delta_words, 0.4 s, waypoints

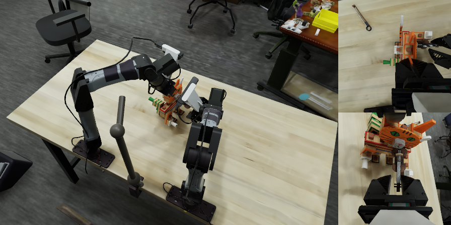R 113 944 792, -35 65 67, 53 -46 72, 30. L 1 854 820, 29 86 43, 79 5 -62, 5. Camera 1064, 0 78 63, 100 0 0

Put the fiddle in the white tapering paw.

R left 1 up 11 away 8 tipaway 3 ccw 1 tipleft 1 open 1 L left 8 down 20 near 9 tipnear 3 tipleft 4 close 5
